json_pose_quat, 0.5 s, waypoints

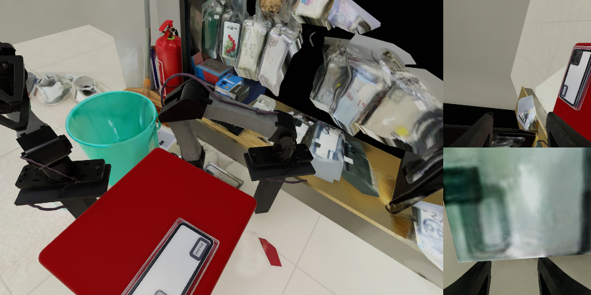R 105 -36 19, 23 5 -97, 20 -98 0, 37. L -125 219 640, -80 -58 -15, -5 32 -95, 40. Camera -415 2 861, 65 -18 -74, -18 -98 9
{"right": {"position": [0.105, -0.036, 0.019], "rotation": [0.012, -0.988, -0.100, -0.116], "gripper": 0.037}, "left": {"position": [-0.125, 0.219, 0.640], "rotation": [0.376, -0.244, -0.719, 0.531], "gripper": 0.040}}

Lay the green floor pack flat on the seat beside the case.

{"right": {"position": [0.107, -0.034, 0.017], "rotation": [0.008, -0.986, -0.102, -0.129], "gripper": 0.036}, "left": {"position": [-0.125, 0.219, 0.639], "rotation": [0.375, -0.243, -0.719, 0.533]}}
